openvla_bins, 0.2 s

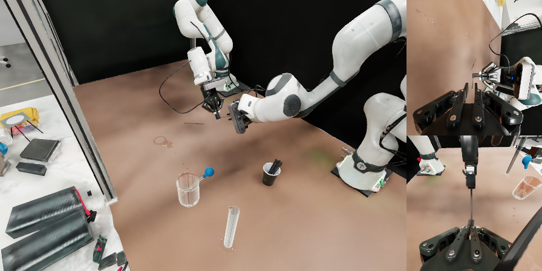R 74 -97 1072, 34 93 12, -84 36 -41, 3. L 127 -89 972, -44 1 90, -33 -93 -15, 20. Camera 789, 0 -76 -65

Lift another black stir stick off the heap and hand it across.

128 128 128 128 128 128 1 125 128 133 128 127 127 21
